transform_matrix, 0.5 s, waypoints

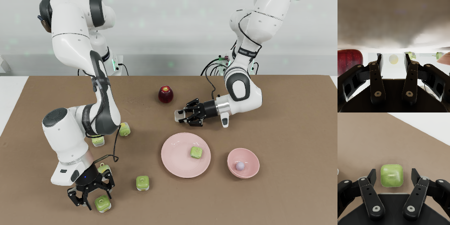R 812 -272 60, 41 23 -88, 49 -87 0, 68. L 438 26 27, 0 -92 -39, 100 0 -1, 45. Camera 1042 -65 880, -59 3 -81, 3 100 2
right matrix: 0.769 0.491 0.409 0.812 0.434 -0.871 0.229 -0.272 0.469 0.001 -0.883 0.060; gripper: 0.068
left matrix: -0.004 1.000 -0.004 0.438 0.393 -0.002 -0.920 0.026 -0.920 -0.005 -0.393 0.027; gripper: 0.045

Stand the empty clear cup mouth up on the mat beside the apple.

right matrix: 0.762 0.507 0.404 0.810 0.447 -0.862 0.239 -0.270 0.469 -0.002 -0.883 0.048
left matrix: 0.001 1.000 0.002 0.440 0.395 0.002 -0.919 0.026 -0.919 0.002 -0.395 0.017; gripper: 0.020
